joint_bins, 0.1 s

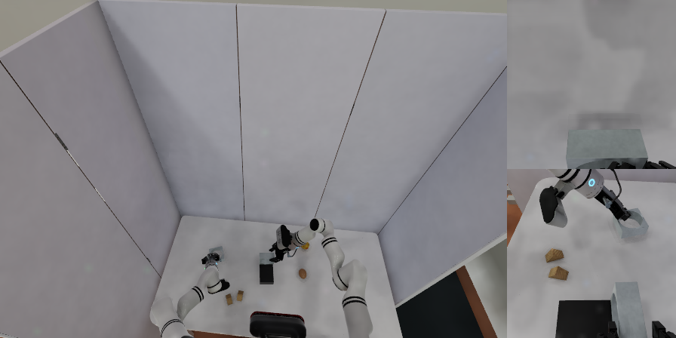R joints 74 99 -103 -25 84 80 -80, 442 -24 179, 0 54 -84, 100 1 1, 42. L joints -31 -100 131 71 -2 -53 97, 487 290 51, 64 19 -74, -28 96 0, 8. Camera -70 64 1353, 67 0 -74, 1 -100 1

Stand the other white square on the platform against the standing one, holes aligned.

128 128 128 128 128 128 128 173 128 129 128 131 126 126 129 0
